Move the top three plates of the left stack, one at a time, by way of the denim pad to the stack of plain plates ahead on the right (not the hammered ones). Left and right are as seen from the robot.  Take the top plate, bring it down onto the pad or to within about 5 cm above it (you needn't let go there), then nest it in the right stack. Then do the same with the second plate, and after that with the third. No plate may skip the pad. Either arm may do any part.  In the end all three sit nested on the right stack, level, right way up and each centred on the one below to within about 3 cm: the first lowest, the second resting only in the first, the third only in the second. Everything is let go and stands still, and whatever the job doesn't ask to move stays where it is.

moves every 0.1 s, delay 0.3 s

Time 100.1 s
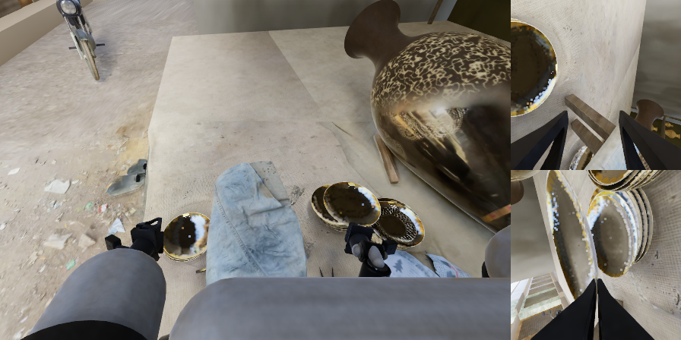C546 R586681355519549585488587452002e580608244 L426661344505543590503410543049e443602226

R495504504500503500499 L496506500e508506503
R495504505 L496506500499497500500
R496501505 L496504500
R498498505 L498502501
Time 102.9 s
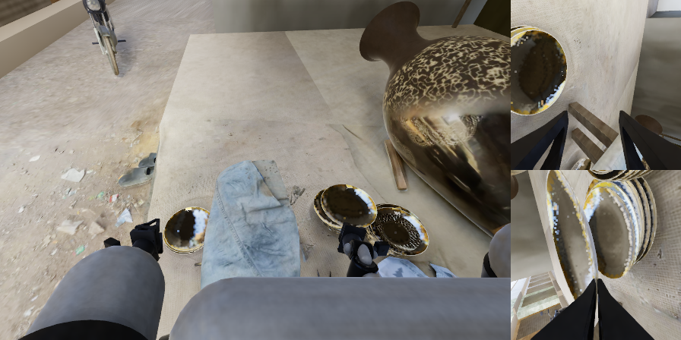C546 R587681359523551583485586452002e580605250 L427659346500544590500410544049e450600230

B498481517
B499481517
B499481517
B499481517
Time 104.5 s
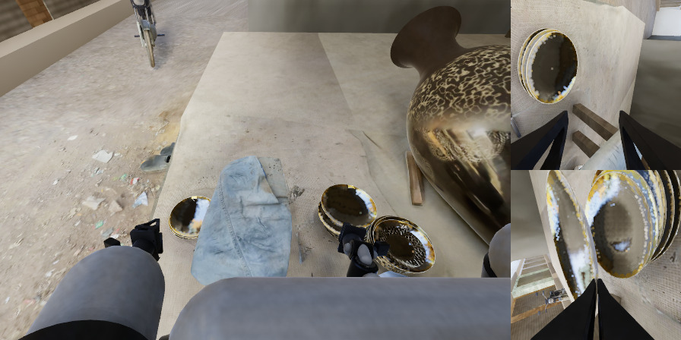C546 R591685355523551583485586452002e583609246 L431663342500544590500410544049e453604226

B499481517
B499481517
B499486512
B500490506
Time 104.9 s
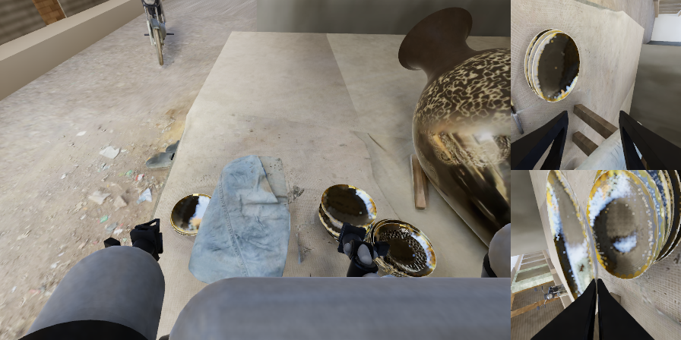C546 R582688356523551583485586452002e575612248 L423667343500544590500410544049e446608227

B500495503
hold
hold
hold
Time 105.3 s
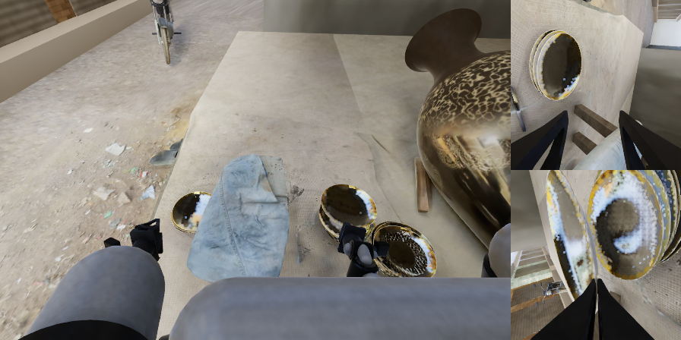C547 R580686355524551583485586452002e572610247 L420665343500544590500410544049e442605227

R505511507497501501499
R509520513494502502499
R506513512496502503499
R504509512498501503499
R502515509498500503499
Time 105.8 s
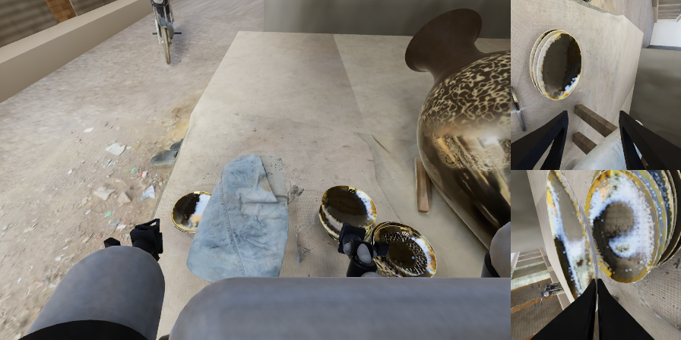C547 R581689356524553581485585449002e571610249 L420665343500544590500410544049e442605227

R504517505497501502499
R503513503
R501510505
R501507505501501502499
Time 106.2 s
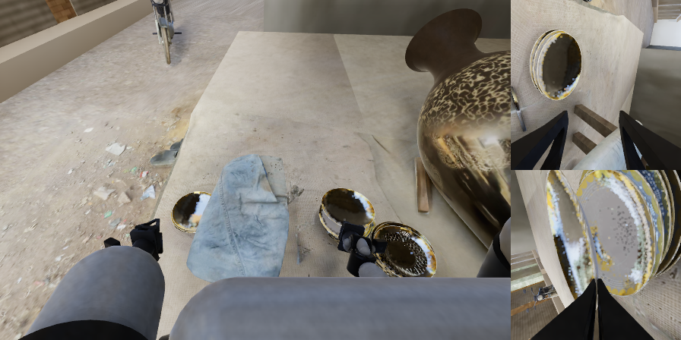C547 R583695359524557578484582445002e570608258 L420665343500544590500410544049e442605227

R501506503
R501507501
R500507502
R501507502
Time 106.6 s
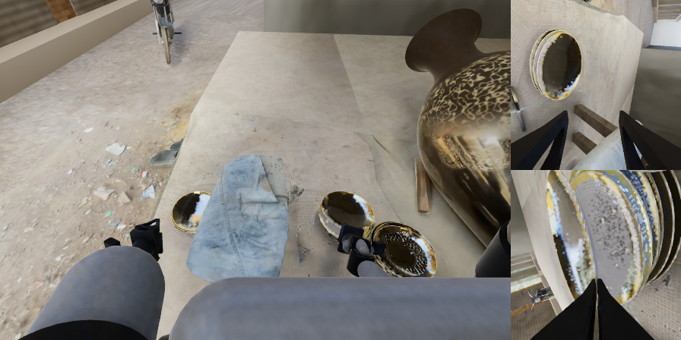C547 R584699360524558578483581445002e568607264 L420665343500544590500410544049e442605227

R500506501
R500502502
R499501502
R499500502
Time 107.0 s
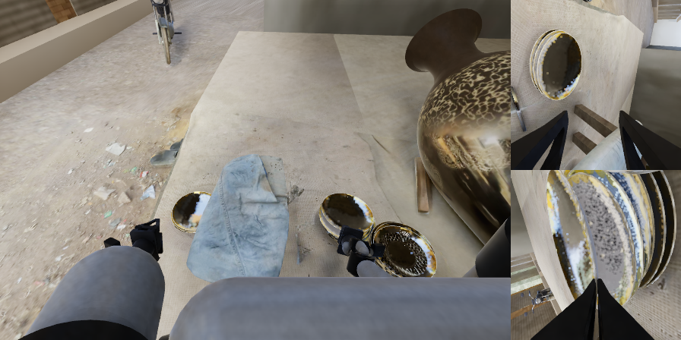C547 R585702359524558578481581445002e567605268 L420665343500544590500410544049e442605227

R500499502
hold
hold
R500501499499500501540
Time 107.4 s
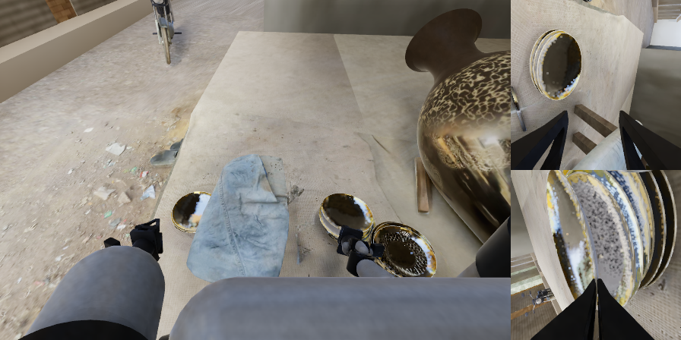C547 R584703360524558578481581445002e567605270 L420665343500544590500410544049e442605227

R500501500499500501540
R500501499499500500540
R501503497499501500540
R501502497500500500535
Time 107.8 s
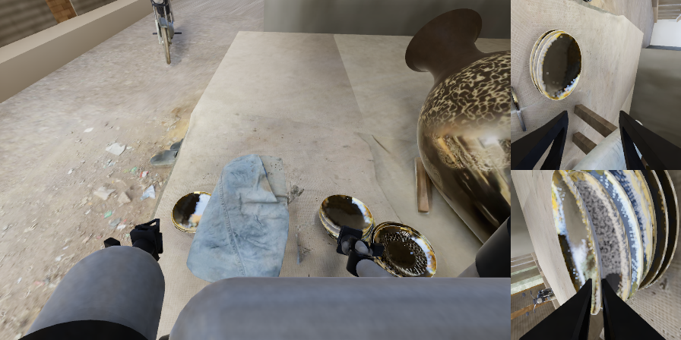C547 R584702360523558578481582445020e567605270 L420665343500544590500410544049e442605227

R500502498500500500521
R501501497499500500507
R499502496
R499503494498500500500
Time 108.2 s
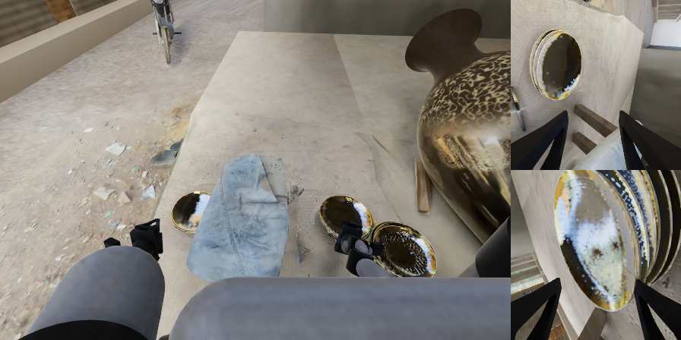C547 R584702361523558578481582446075e567605269 L420665343500544590500410544049e442605227

R498504491497501501500
R498504490496500501500
R498504488496500501500
R499492488
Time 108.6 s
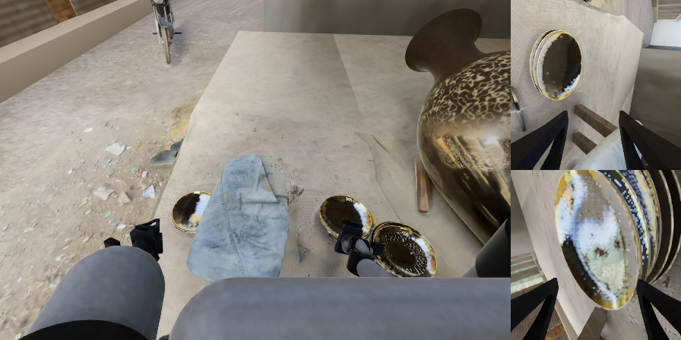C547 R584701360523558578481581445078e567605267 L420665343500544590500410544049e442605227

R499479489500500500500
R500470484503498499500e511510451
R502469476503497498500e513507448
R504468466504494497500
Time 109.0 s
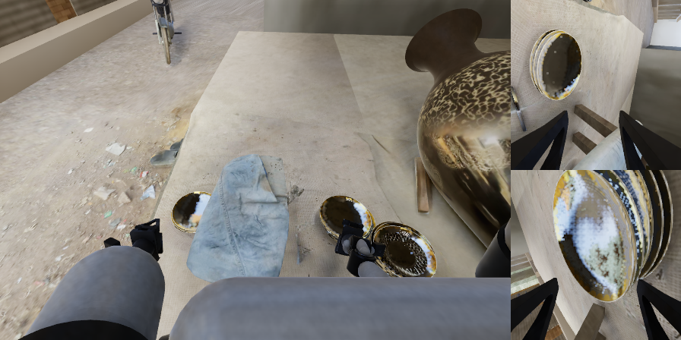C547 R582696358522560577481580443078e570608257 L420665343500544590500410544049e442605227

R505466464505491497500
R507471467504491497500
R504478472503492498500
R499491483501496500500
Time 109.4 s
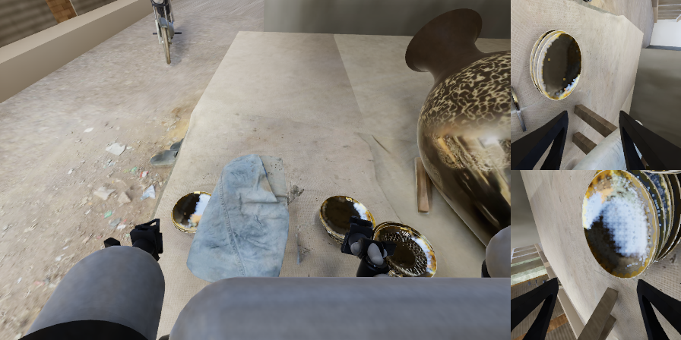C547 R583681351518554582485584448078e576609241 L420665343500544590500410544049e442605227

R499500491
R498503497
R499503498
R499502499
